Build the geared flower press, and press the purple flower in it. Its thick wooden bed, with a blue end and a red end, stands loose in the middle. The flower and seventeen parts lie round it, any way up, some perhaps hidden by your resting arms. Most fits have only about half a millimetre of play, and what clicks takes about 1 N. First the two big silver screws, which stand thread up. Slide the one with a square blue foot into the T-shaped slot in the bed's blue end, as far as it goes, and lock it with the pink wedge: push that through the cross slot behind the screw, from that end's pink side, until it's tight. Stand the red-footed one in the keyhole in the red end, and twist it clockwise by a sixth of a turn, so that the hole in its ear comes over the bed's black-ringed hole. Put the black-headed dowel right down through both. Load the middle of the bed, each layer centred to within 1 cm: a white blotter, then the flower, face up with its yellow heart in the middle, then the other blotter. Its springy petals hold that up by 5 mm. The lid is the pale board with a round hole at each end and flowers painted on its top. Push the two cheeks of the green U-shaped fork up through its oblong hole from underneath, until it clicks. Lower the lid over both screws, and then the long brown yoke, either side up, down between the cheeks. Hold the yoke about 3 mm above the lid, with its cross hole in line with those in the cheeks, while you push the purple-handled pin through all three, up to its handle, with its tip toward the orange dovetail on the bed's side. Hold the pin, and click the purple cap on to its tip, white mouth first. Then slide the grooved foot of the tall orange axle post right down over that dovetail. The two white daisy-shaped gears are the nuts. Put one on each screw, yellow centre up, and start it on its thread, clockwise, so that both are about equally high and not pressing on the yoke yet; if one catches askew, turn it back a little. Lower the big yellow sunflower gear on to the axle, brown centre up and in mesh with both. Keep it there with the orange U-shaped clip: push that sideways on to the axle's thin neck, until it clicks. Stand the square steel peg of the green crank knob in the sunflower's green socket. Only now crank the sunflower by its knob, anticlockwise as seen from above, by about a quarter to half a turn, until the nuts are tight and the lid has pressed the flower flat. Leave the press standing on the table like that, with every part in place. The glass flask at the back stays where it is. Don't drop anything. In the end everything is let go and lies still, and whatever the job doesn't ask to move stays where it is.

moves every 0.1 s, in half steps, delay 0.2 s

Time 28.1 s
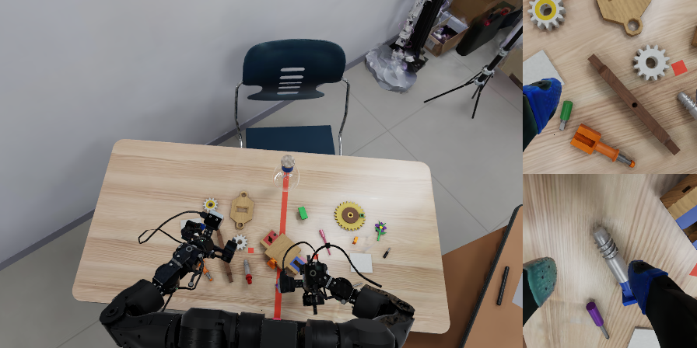C564 R540804301500600497498503600049e580737274 L466780335533575557590493457094e423720270

R502498504e505492508 L477494510
L481494510
R498500496 L483494512504496500500
L479492514504494500500
L481494512
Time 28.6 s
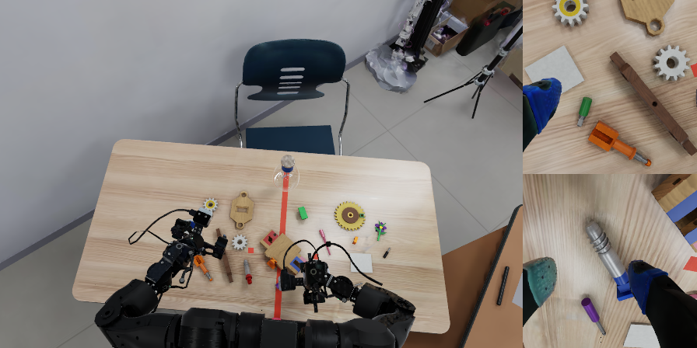C564 R540803302501600498498502600049e580736275 L460780337531574559591493460094e421717269

L481492512504496500500
L483492512504496500500
L485494509
L491494507
L495494507
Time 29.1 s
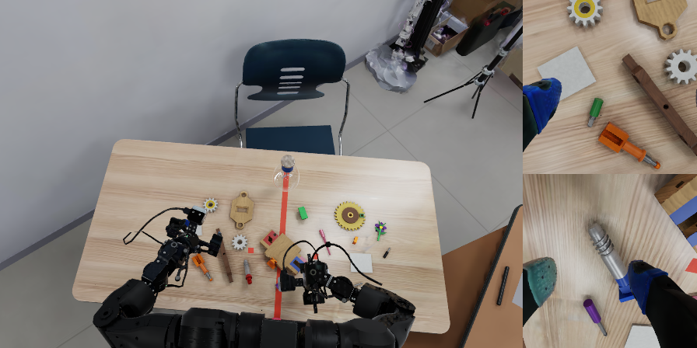C564 R540804302501600498498502600049e580736275 L457779338530574560592493462094e421716269

L499494506
L499494506
L499494506
L499494506
L498496504
L498498502
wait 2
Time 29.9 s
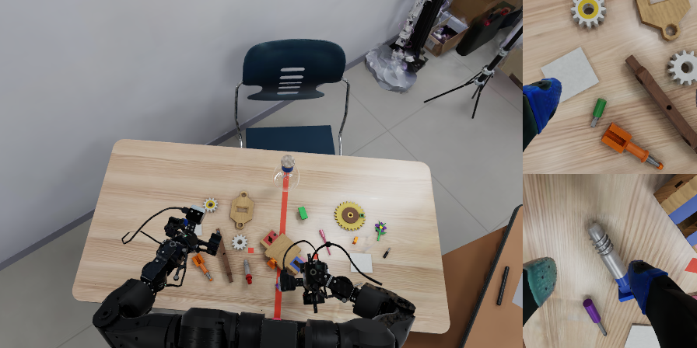C564 R540804302501600498498502600049e580736275 L456779339530574561592493462094e421716269

hold
R504502502502496496500
R507502505503492490500
R511502507503488486500
R511500509505484484500
R515502509505486484500
R513502507503488484500
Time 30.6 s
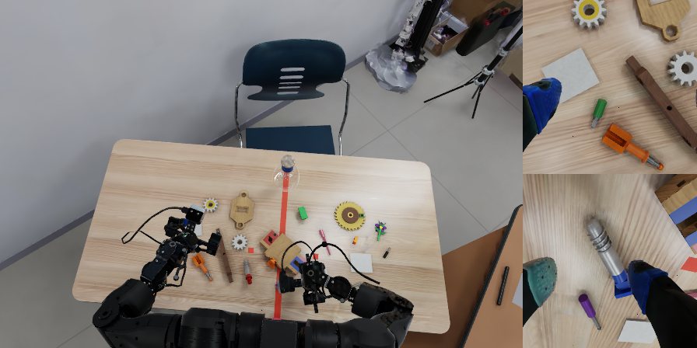C564 R542803303508600500491501600049e579737276 L456779339530573561592493462094e421716269

R515502509502486482500
R513502509503486484500
R511508507503490488500
R509512507503492490500
R508512505501492490500
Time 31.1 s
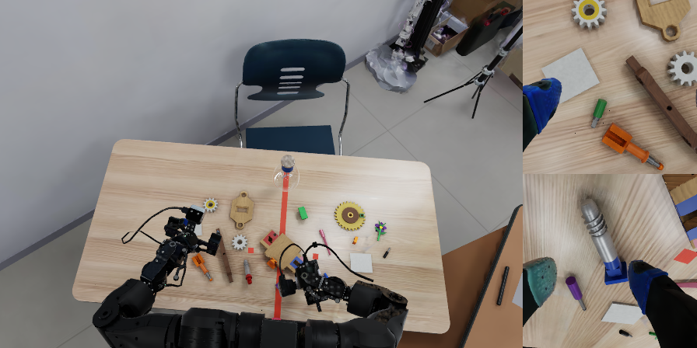C564 R545804304520598504481500598049e577737278 L456779339530573561592493462094e421716269

R506510503501494492500
R506510503
R506514501
R504516500500498498500
R502516498500496496500
